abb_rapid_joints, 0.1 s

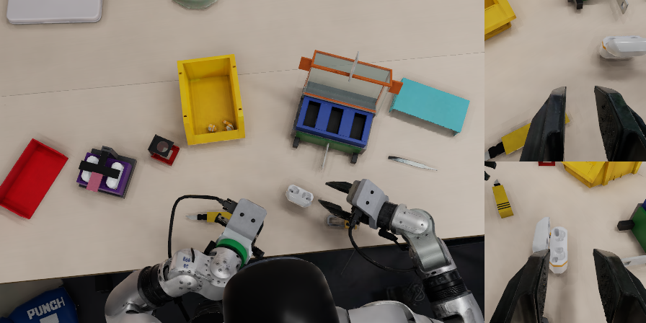R joints 11 -50 -8 -20 33 9 46, 231 -156 73, 56 73 -39, 80 -60 2, 33. L joints -40 34 -40 -47 -97 57 74, 218 -12 86, 61 -48 -63, -63 -78 -2, 21. Camera 92 33 930, 26 -5 -96, -18 -98 0
T_ROB_R: MoveAbsJ [10.7,-50.3,-8.5,-20.0,33.0,9.1,46.1], vmax, fine, tool0;
T_ROB_R: g_MoveTo 33.4;
T_ROB_L: MoveAbsJ [-40.0,33.5,-39.9,-47.1,-96.6,57.3,73.7], vmax, fine, tool0;
T_ROB_L: g_MoveTo 21.0;

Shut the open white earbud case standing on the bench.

T_ROB_R: MoveAbsJ [12.5,-49.3,-7.6,-20.4,32.1,7.9,46.2], vmax, fine, tool0;
T_ROB_R: g_MoveTo 34.0;
T_ROB_L: MoveAbsJ [-44.1,28.2,-44.1,-43.1,-97.6,58.9,73.1], vmax, fine, tool0;
T_ROB_L: g_MoveTo 21.4;
